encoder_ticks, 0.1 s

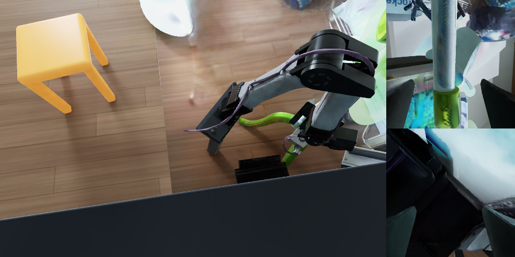R joints 19 59 76 -50 16 11, 279 -254 319, 85 1 -53, 1 -100 0, 87. L joints 17 115 39 6 -48 117, 262 544 -10, 0 77 -63, -100 1 2, 86. Camera 91 -3 698, -21 27 -94, 79 61 0
2269,2721,2912,1473,2231,2168,87,2240,3361,2493,2112,1502,3378,86

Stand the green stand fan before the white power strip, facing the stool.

2269,2721,2912,1473,2231,2168,87,2239,3354,2487,2115,1511,3382,87
